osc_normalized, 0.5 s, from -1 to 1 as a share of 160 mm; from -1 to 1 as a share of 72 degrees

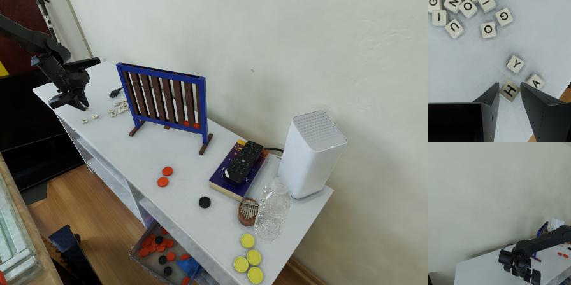R 372 292 41, 21 -29 -93, -76 -65 3, 21. Camera 192 -578 567, 50 51 -70, 70 -71 -1

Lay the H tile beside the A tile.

[-0.129, 0.026, -0.123, -0.016, 0.000, -0.015, 0.63]
